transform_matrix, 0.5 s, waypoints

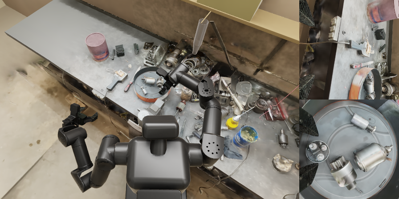R 596 -54 51, 20 27 -94, 80 -60 -1, 61. L 379 448 142, 76 -30 -58, -37 -93 -2, 95. Camera -191 18 1293, 49 2 -87, 1 -100 -2
right matrix: 0.565 0.801 0.198 0.596 0.753 -0.598 0.273 -0.054 0.337 -0.006 -0.941 0.051; gripper: 0.061
left matrix: 0.533 -0.374 0.759 0.379 -0.229 -0.927 -0.296 0.448 0.815 -0.016 -0.580 0.142; gripper: 0.095

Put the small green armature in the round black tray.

right matrix: 0.194 0.978 0.082 0.571 0.926 -0.210 0.315 -0.114 0.325 0.015 -0.945 0.115; gripper: 0.080
